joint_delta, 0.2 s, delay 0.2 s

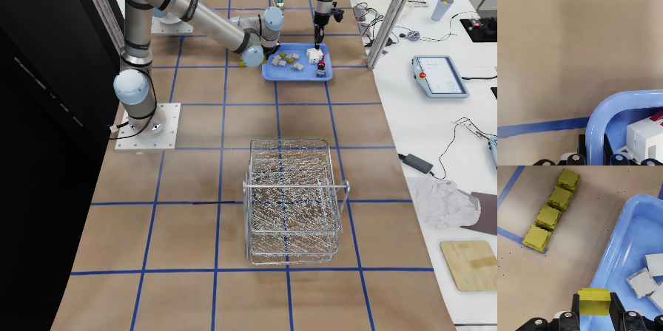R joints 100 -70 111 -132 -66 -106, 495 -45 86, -7 40 -91, 91 40 10, 30. L joints -94 -142 -64 -63 75 -3, 775 122 20, -1 -26 -96, -2 -96 26, 16. Camera 430 -1127 988, 0 49 -87, 100 0 -1

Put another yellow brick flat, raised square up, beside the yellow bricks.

R461391682438572510487 L500500500500500500484
